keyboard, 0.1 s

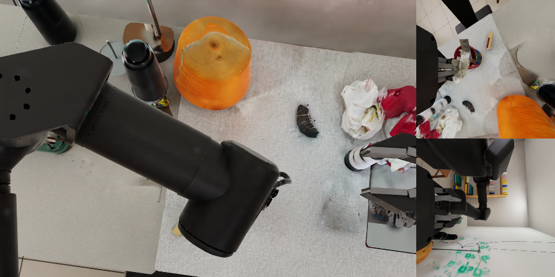R 174 470 59, -100 0 6, 6 0 100, 35. L 72 834 76, 14 99 3, 51 -10 85, 4. Camera 970, 0 98 20, 100 0 0

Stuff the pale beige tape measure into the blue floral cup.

L> f5 x4
